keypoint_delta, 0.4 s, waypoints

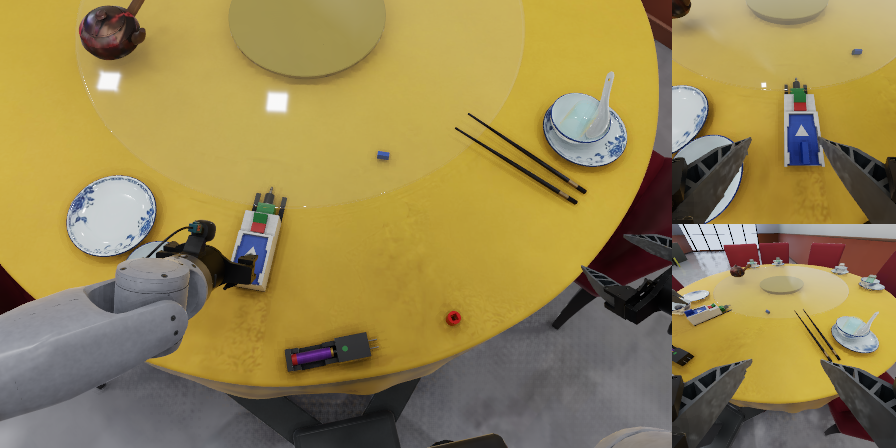R 385 661 224, -44 59 68, 84 0 55, 82. L -181 761 256, 9 84 54, 99 0 -17, 83. Camera 856, 0 93 38, 100 0 0

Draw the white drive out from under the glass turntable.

L534520514500501499500501500
